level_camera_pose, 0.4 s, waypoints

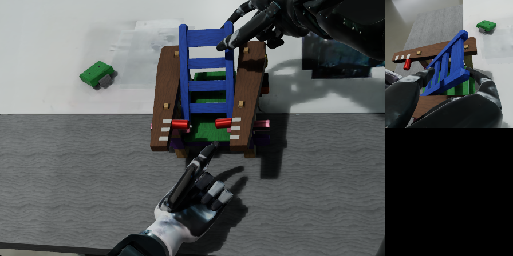R -59 542 602, -86 51 -6, 8 24 97, 43, tips 2 83 174, 5 148 186, -7 91 119, -28 92 121, -46 95 119. L -89 612 449, 52 -61 61, 8 74 67, 26, tips 14 104 164, 16 154 170, 22 103 108, 41 105 108, 58 110 105. Camera 720, -15 77 62, 98 19 0
R485636401414551494508524597043t500500500i500500500m500500500r500500500l500500500 L478653362552439561508574567026t500500500i500500500m500500500r500500500l500500500

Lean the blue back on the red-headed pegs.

R485629390406535504508508599041t500501500i500501500 L478653362552439561508574567031i500499500
